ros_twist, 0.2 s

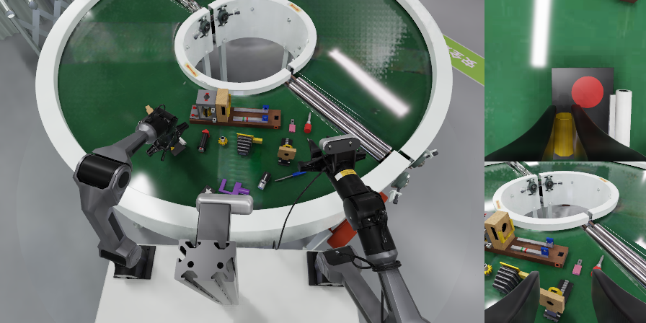R 253 -227 291, 91 23 -36, 25 -97 2, 42. L 379 234 43, 21 16 -96, 72 -69 4, 14. Camera -145 -39 921, 47 1 -88, 4 -100 1

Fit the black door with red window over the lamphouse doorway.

right_twist: {linear: {x: 0.000, y: 0.000, z: 0.000}, angular: {x: 0.00, y: 0.00, z: 0.00}}
right_gripper: {position: 0.043}
left_twist: {linear: {x: -0.003, y: 0.002, z: -0.004}, angular: {x: 0.02, y: 0.02, z: -0.01}}
left_gripper: {position: 0.000}
